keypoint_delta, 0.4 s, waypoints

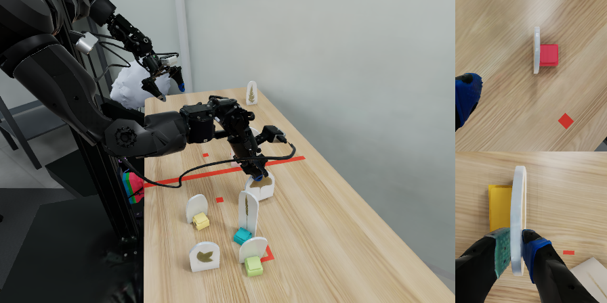R 77 429 470, 35 93 8, 40 -7 -91, 6. L -197 363 841, 54 77 -33, -52 0 -85, 93. Camera 526, 0 59 80, 100 0 0

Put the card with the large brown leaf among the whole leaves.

R381465390495499506497499520 L500500500497500496502500504
